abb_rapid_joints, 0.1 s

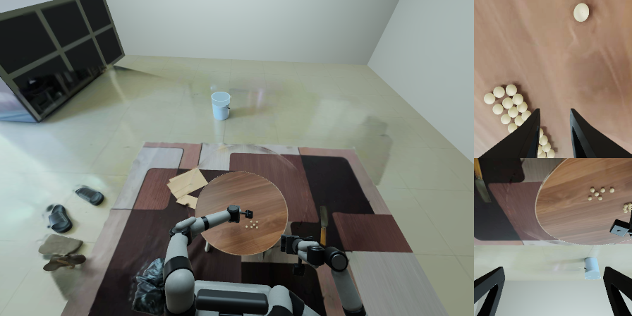R joints 49 77 111 -141 19 -68 -90, 278 -256 335, 57 -2 -82, 1 100 -2, 89. L joints -53 14 -70 -79 -10 53 -56, 496 14 58, 10 -3 -99, -99 0 -10, 26. Camera -82 5 1218, 69 1 -72, 6 -100 4
T_ROB_R: MoveAbsJ [49.3,76.6,111.4,-141.3,18.8,-67.9,-89.6], vmax, fine, tool0;
T_ROB_R: g_MoveTo 89.1;
T_ROB_L: MoveAbsJ [-53.1,13.8,-69.9,-79.1,-9.9,53.0,-56.2], vmax, fine, tool0;
T_ROB_L: g_MoveTo 26.1;

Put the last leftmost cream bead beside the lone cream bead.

T_ROB_R: g_MoveTo 89.0;
T_ROB_L: MoveAbsJ [-53.2,16.5,-68.5,-79.7,-7.7,54.5,-56.8], vmax, fine, tool0;
T_ROB_L: g_MoveTo 26.9;
